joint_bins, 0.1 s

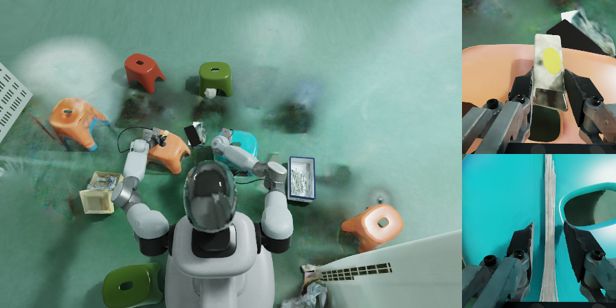R joints -4 81 -45 57 109 -14 65, 659 -57 238, 48 -16 -86, -32 -95 0, 27. L joints 15 -56 13 -38 -37 20 24, 732 370 235, 68 -23 -70, -33 -94 -1, 28. Camera -157 -40 1678, 46 -2 -89, -2 -100 1

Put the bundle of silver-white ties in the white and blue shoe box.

128 128 128 128 128 128 128 74 128 128 128 128 128 128 128 57
